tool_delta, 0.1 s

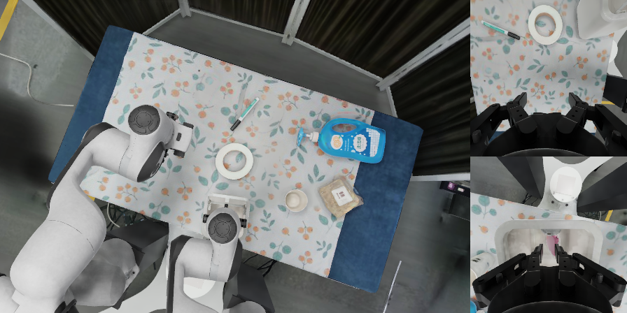R -29 1255 -77, -1 100 0, -99 -1 12, 24. L -196 1169 165, 0 100 1, -30 1 -96, 80. Camera 1372, 0 100 10, 100 0 0

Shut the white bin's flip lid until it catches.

R500499500500500500499 L500500500500500500499
